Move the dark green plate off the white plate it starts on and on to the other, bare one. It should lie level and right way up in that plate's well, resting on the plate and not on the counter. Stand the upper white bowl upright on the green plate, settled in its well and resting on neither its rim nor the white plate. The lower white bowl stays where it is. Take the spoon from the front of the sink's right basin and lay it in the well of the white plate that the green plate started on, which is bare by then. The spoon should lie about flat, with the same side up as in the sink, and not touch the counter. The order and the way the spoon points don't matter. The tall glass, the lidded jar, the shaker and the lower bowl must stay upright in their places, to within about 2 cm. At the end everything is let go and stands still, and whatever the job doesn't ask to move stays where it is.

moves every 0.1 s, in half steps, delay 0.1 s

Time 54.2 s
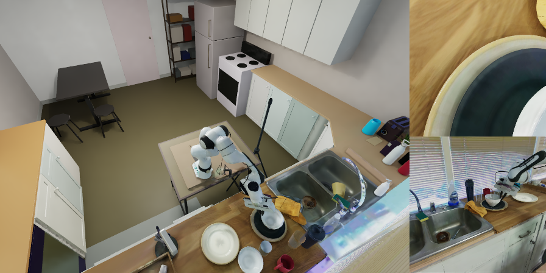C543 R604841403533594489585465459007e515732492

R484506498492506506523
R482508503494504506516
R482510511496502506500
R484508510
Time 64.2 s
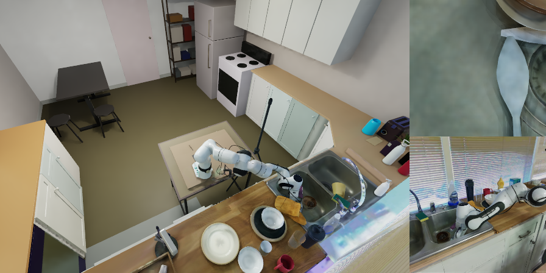C543 R692901475514598510473514405037e572799489

R514498498498494494500
R512498500498494494500
R512498500498494494500
R508500502
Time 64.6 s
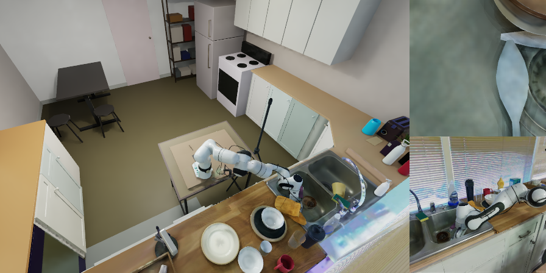C543 R693901474515598510474514404037e573800490

R506502502
hold
hold
hold
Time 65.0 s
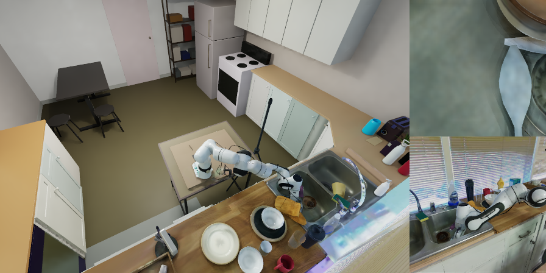C543 R694901474517598509476513404037e573800490

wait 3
R500504498500498500500
R502510496500492500500
R502514496500492500500
R502516496500492500500
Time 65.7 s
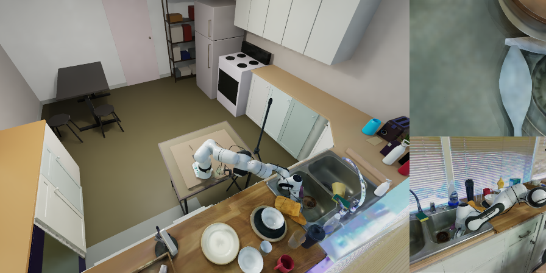C543 R694902474517598509478513403037e573801490

R502516500
R502514502
R502510504
R500512504
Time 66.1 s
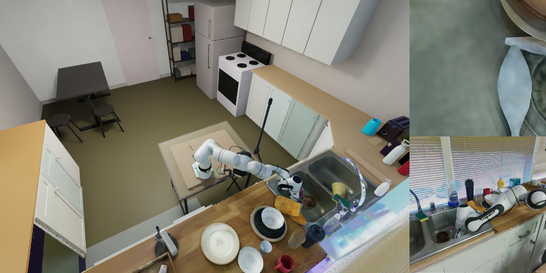C543 R695903473517598509481512403037e573803490

R498516504
R496518504
R496522504
R494524504
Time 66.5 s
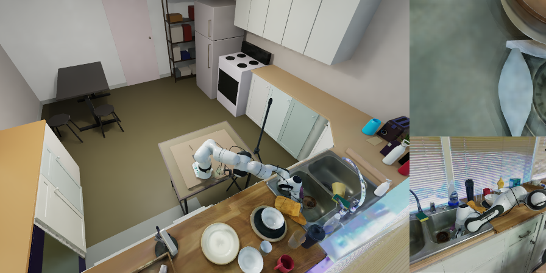C543 R696904473518598509481512403037e573804491

R500500500500500500500
R500500500
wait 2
R500504500
R500506500
R500506500500500500495
R498506502500500500495
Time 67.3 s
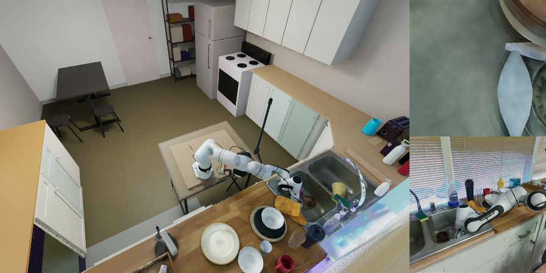C543 R696904473519598509481512403036e573805491

R498506502500500500495
R498506504500500500495
R498506504500500500495
R498506504500500500495
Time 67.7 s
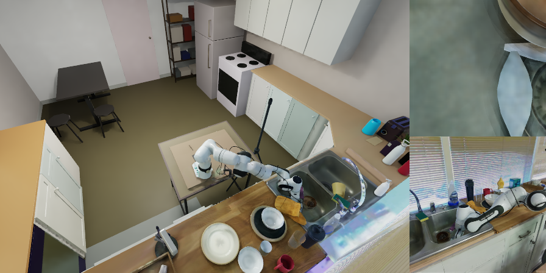C543 R696904472519598509481512403029e573805491

R498506504500500502495
R498506504500500502495
R498506504500500502495
R498506504500500502495
